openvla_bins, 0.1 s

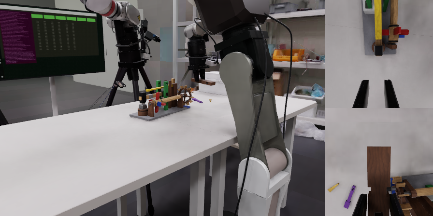R 187 -148 1304, 12 98 16, -74 19 -65, 33. L -125 -128 1092, 11 93 36, 76 15 -64, 22. Camera 316, 0 -97 -24

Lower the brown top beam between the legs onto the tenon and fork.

119 123 125 128 153 135 62 118 131 117 125 127 130 64
